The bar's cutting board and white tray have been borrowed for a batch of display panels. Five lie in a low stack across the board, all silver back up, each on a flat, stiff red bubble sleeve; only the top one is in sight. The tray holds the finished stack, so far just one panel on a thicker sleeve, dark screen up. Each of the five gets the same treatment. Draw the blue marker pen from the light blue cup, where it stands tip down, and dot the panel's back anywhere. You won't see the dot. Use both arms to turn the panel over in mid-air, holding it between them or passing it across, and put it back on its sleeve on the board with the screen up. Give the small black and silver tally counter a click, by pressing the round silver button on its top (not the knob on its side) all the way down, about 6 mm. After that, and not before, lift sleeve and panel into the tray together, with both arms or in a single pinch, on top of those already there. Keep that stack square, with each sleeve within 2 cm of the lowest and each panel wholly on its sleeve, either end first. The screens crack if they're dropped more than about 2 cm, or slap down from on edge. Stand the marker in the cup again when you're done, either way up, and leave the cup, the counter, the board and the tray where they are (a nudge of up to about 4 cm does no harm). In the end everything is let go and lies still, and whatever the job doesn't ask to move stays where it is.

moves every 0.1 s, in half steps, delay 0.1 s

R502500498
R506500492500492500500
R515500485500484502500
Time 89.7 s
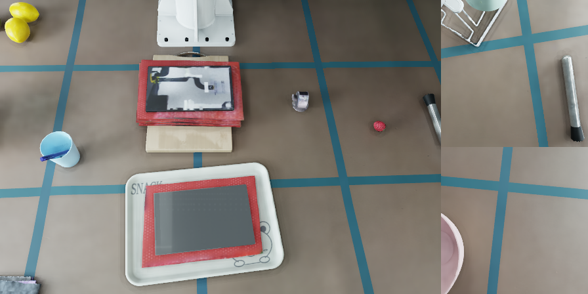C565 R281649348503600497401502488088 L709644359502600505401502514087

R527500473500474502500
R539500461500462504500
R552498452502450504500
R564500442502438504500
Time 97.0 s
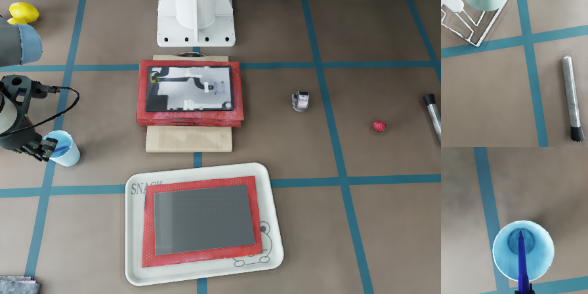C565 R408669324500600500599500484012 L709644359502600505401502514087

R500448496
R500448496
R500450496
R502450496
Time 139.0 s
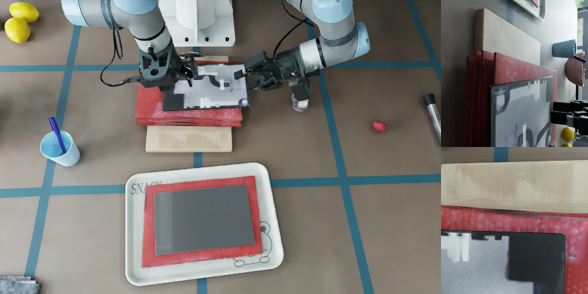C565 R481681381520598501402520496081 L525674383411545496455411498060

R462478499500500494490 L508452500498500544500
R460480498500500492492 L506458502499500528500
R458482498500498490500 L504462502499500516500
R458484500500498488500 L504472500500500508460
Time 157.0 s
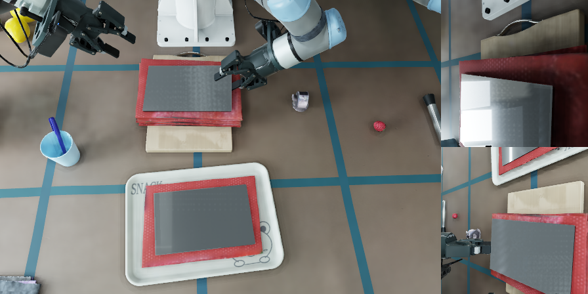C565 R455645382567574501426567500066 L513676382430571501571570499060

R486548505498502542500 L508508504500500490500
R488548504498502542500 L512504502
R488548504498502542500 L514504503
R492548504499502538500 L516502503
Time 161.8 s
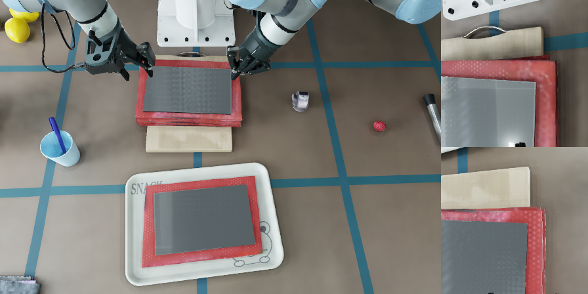C565 R457672383527596500404527502066 L521669383460592501592540501001

L566512492517454487500
L582512491521442485500
L598514492523430481500
L612514492525420479500
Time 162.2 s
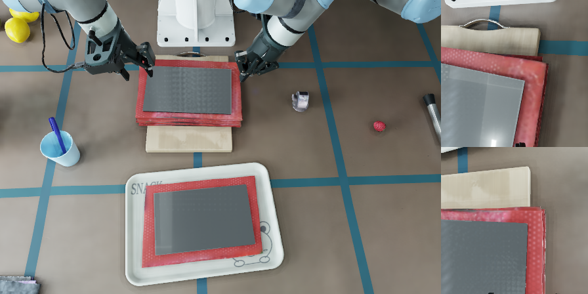C565 R458672383527596500404527502066 L529670382465594500591534522001

L624512493525410477500
L632510495525404475500
L638508495525398473500
L642506497523396473500
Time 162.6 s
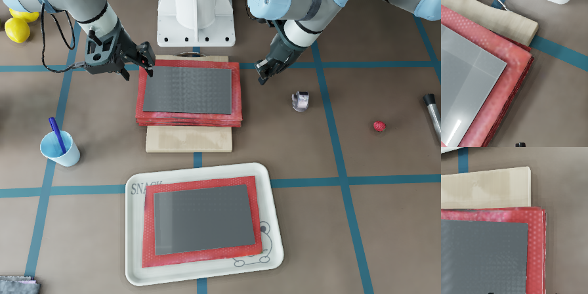C565 R458672383527596500404527501066 L544672381475597499579521558001

L642504501521394473500
L640500503517396475500
L636498505515398475500
L628496507511402476500
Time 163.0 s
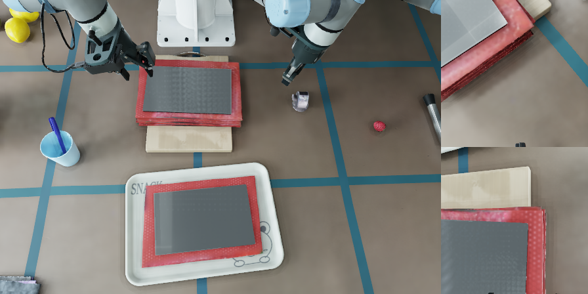C565 R458672383527596500404527501066 L561672382486599499548507587001

L618494508509410478500
L606492508507418480500
L592492507505430482500
L574492507505444486500
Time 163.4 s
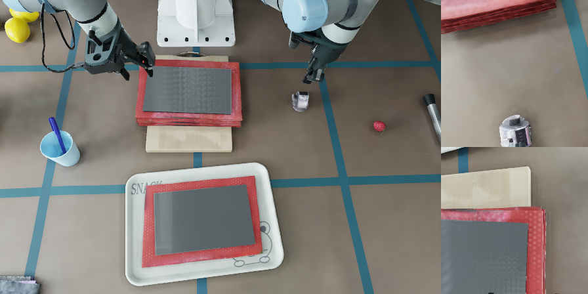C565 R458672383527596500404527502066 L574672383495600500514501599001

L554494506502460488500
L534496503500474492500
L520496501500486496500
L510498500500492498500
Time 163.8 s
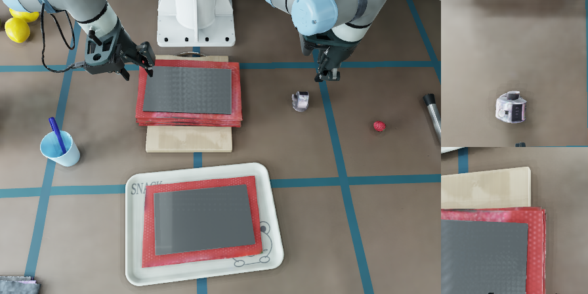C565 R458672383527596500404527502066 L580671383500600500498500600001

L506498498
hold
hold
hold
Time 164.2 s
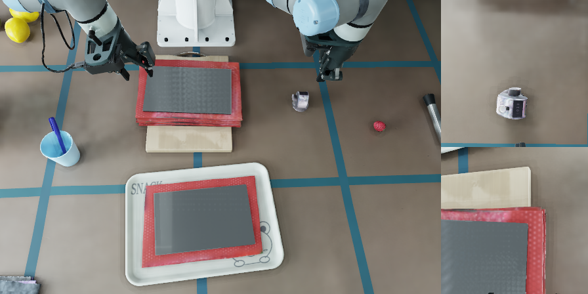C565 R458672383527596500404527502066 L581671383500600500496500600001

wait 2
L494506496
L486514489
L481520485
L475524481
L473526479
L473528479
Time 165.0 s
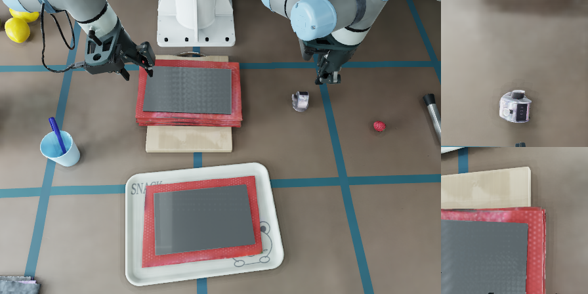C565 R458672383527596500404527502066 L579673381500600501495499600001

L477522483
L479520485
L479520485
L480518487
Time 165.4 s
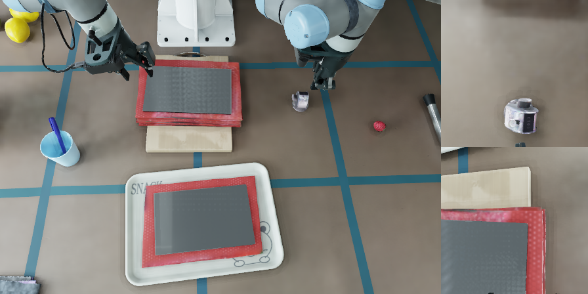C565 R458672383527596500404527502066 L577676379500600501495499600001

L480518487
L480518487
L482518489
L484516491
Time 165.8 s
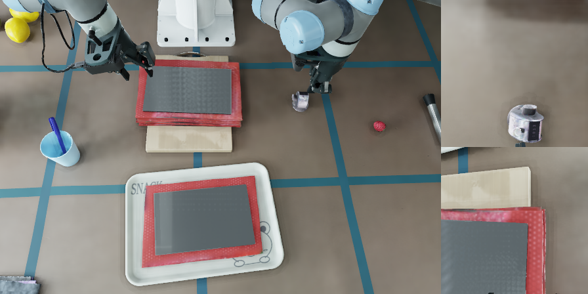C565 R458672383527596500404527502066 L575678378500600501495499600001

L486518493
L490518498
L492518500
L492518502
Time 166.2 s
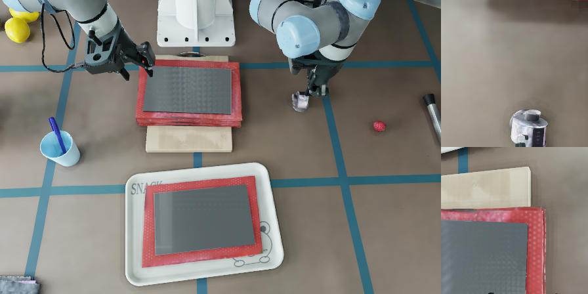C565 R458672383527596500404527502066 L574680377500600501495499600001

L492516502
L494514502
L494512502
L494510502
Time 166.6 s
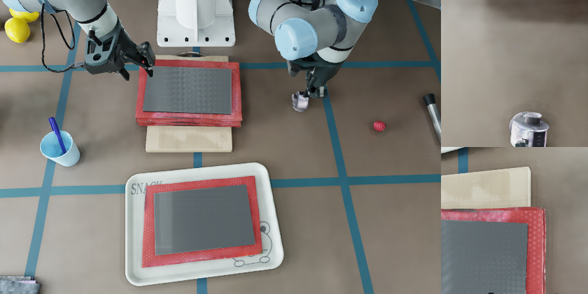C565 R458672383527596500404527502066 L574681377500600501495499600001

L496510502
L496510502
L496510502
L496510504
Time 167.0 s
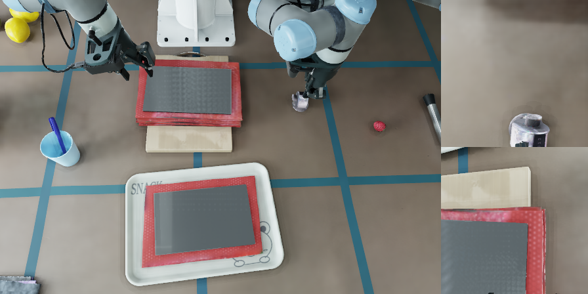C565 R458672383527596500404527502066 L574682377500600501495499600001

L498510504
L498510504
L498510504
L498510504
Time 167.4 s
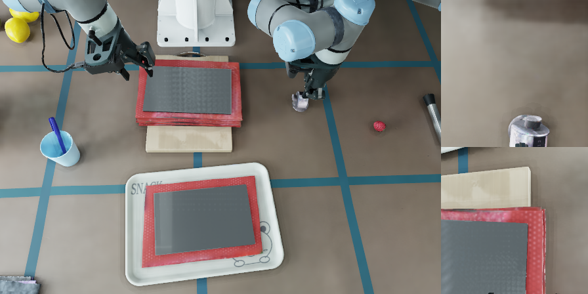C565 R458672383527596500404527502066 L573683377500600500496500600001

L498510504
L498510504
L498512504
L498510502
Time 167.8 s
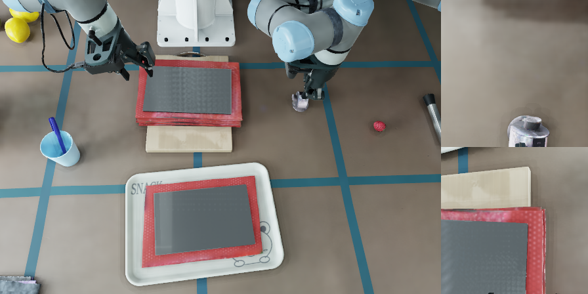C565 R458672383527596500404527502066 L573684378500600500496500600001

L498508502
L500506502
L500504502
hold
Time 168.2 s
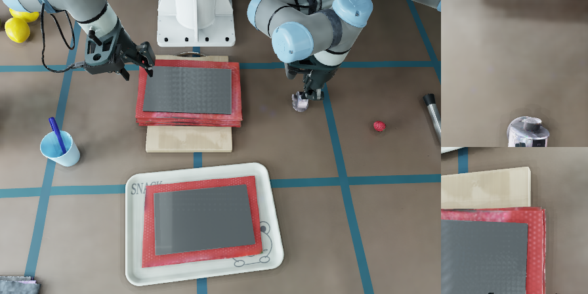C565 R458672383527596500404527502066 L573685378500600500496500600001

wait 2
L498504502
L498504502
L498504502
L498504502
L498504502
L498504502
L498504502
L498504502
L498504502
L498504502
L498504502
L498504502
L500504502
L498504502
L498504502
L498494500
L498482496
L500472496500500500540
L500460496500500500540
L498454496500500500540
L496452500500500500540
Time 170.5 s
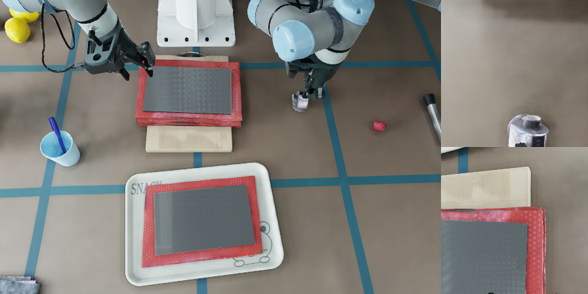C565 R458672383527596500404527502066 L574682378500600500495500600015

L496450502500500500540
L496450502500500500531
L496460502500500502520
L498472500500502502520
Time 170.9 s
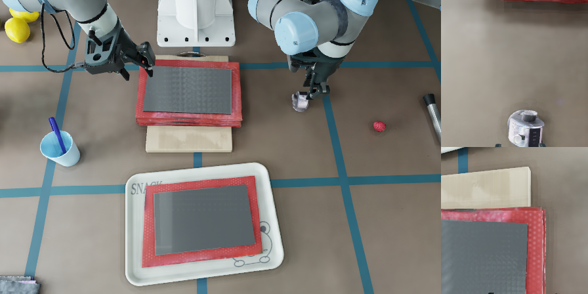C565 R458672383527596500404527502066 L574677378501600501495499600053

L498482500500502502507
L498490498
L498494498
L498496498
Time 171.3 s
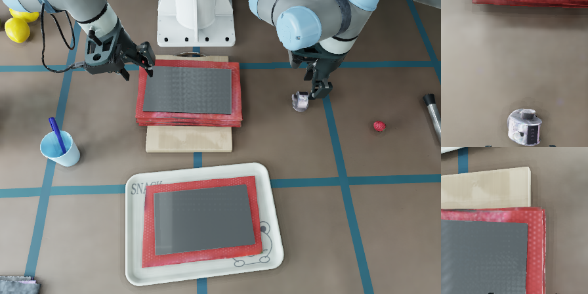C565 R458672383527596500404527502066 L573675378500600501496499600061

L498496500
hold
hold
hold
hold
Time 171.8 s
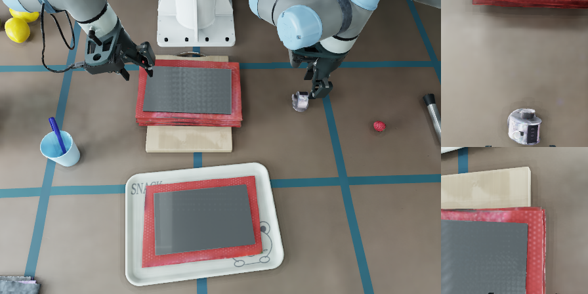C565 R458672383527596500404527502066 L573674378500600501496499600060

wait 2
L500502500500498500500
L496502500500494502500
L490504498498490504500
L482506497498482506500
L474508497498476510500
L466510499497470514500
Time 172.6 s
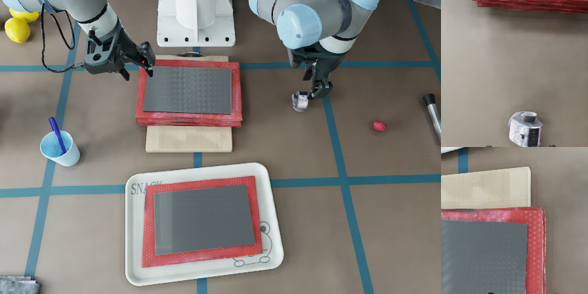C565 R458672383527596500404527502066 L572674378498600500491500600060

L458512498499462518500
L452512498501456520500
L446514500503450524500
L440512500505446526500
